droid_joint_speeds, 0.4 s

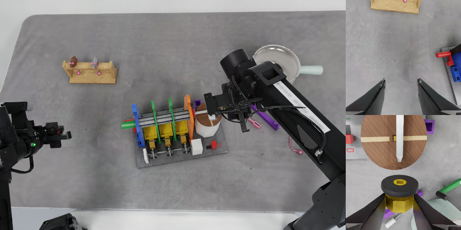R joints 27 99 90 -65 2 -74, 352 -138 156, 24 5 -97, 95 18 24, 29. L joints 19 54 58 -57 19 10, 251 332 214, 59 -9 -80, 2 -99 12, 33. Camera -1 2 866, 41 4 -91, 2 -100 -3

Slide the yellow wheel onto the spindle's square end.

[0.03, 0.02, -0.04, 0.05, 0.01, 0.03, 1.00, 0.00, 0.00, 0.00, 0.00, 0.00, 0.00, 0.61]
